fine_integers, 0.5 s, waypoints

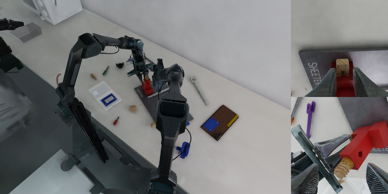R 379 64 147, 16 66 -74, -64 -50 -58, 59. L 388 144 52, -11 -33 -94, 94 -33 1, 22. Camera -153 -356 907, 44 39 -81, 67 -75 0
37861,6415,14749,-22320,8938,1340,5917,38781,14361,5170,23680,16783,-4200,2244

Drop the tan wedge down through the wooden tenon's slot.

37865,6386,14774,-22323,8948,1342,5980,35582,22584,6266,23614,17515,-4555,2228
